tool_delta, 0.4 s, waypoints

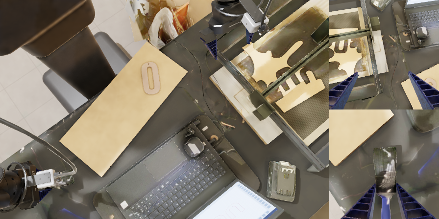R -361 802 -64, 25 97 5, 24 -1 -97, 40. L 187 641 305, 25 81 -53, -89 -3 -46, 103. Camera 863, 0 98 20, 100 0 0

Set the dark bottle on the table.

R476506538500500505460
